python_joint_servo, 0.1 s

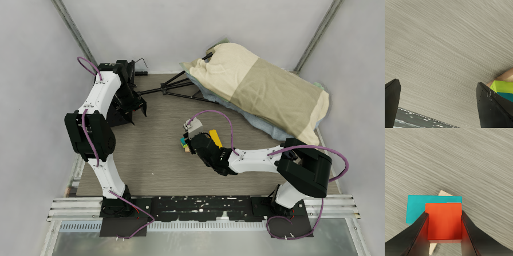R joints 62 95 44 27 30 10, 269 42 102, 80 47 -37, 52 -85 4, 25. L joints -2 113 105 -82 0 -42, 348 266 144, -1 0 -100, 63 -77 0, 62. Camera -111 12 854, 49 2 -87, -1 -100 -3
right.servo_j([1.091, 1.653, 0.760, 0.465, 0.518, 0.176])
right.gripper.move(0.025)
left.servo_j([-0.037, 1.974, 1.840, -1.434, 0.008, -0.725])
left.gripper.move(0.062)

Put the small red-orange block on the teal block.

right.servo_j([1.092, 1.707, 0.815, 0.499, 0.542, 0.193])
right.gripper.move(0.013)
